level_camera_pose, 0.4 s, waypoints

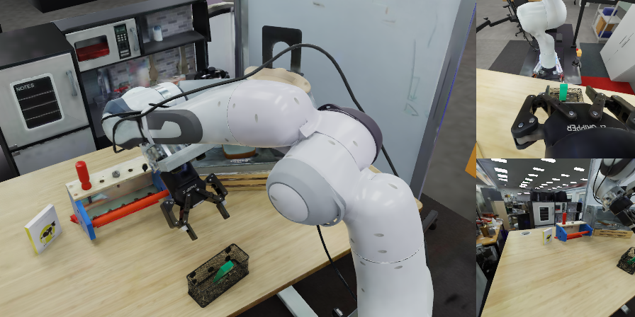R -57 746 680, 53 63 -57, -74 1 -68, 88. Camera 915, 0 63 78, 100 0 0
R486686420553563443426501432088

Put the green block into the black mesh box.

done
